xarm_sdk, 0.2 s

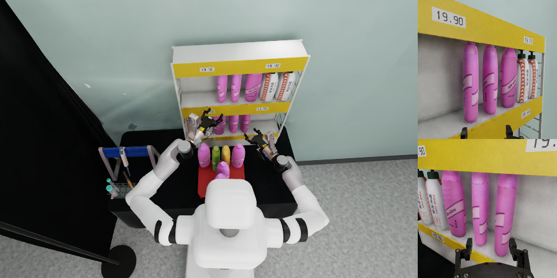R 610 -175 232, 84 55 -2, 55 -84 0, 65. L 568 41 468, 83 -55 8, -55 -83 3, 69. Camera -200 49 1364, 56 2 -83, 0 -100 -3
right.set_servo_cartesian([609.9, -175.0, 232.0, -171.9, -89.0, 25.2])
right.set_gripper_position(796)
left.set_servo_cartesian([567.7, 41.2, 468.4, 22.9, -84.9, 123.5])
left.set_gripper_position(842)

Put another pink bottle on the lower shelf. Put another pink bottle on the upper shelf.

right.set_servo_cartesian([555.8, -185.8, 203.9, -174.0, -87.5, 37.8])
right.set_gripper_position(848)
left.set_servo_cartesian([516.5, 54.9, 404.5, 18.3, -83.9, 122.6])
left.set_gripper_position(850)
